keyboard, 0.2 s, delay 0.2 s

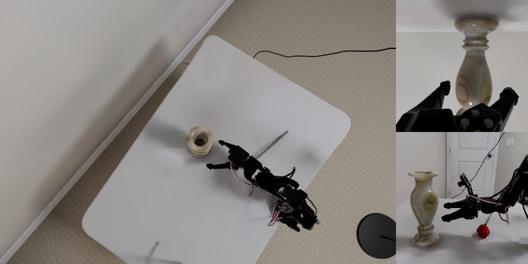R 58 879 99, -76 13 64, -65 1 -76, 68. Camera 975, 0 99 17, 100 0 0

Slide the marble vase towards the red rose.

> a15 f7 w11 i1 j2
